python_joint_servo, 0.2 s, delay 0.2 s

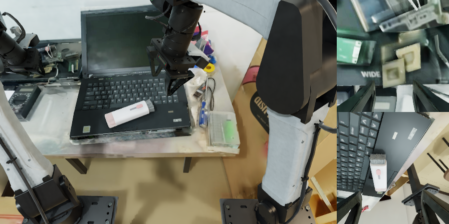R joints 32 113 105 -82 -20 93, 284 19 175, -18 28 -94, -87 -49 2, 74. L joints 31 127 101 -50 6 27, 425 460 59, 26 3 -97, 5 -100 -1, 48. Camera -85 -3 570, 57 1 -82, 2 -100 0
right.servo_j([0.565, 1.974, 1.836, -1.435, -0.341, 1.626])
right.gripper.move(0.074)
left.servo_j([0.534, 2.222, 1.763, -0.872, 0.113, 0.474])
left.gripper.move(0.048)

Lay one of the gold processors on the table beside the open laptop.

left.servo_j([0.536, 2.260, 1.778, -0.872, 0.122, 0.500])
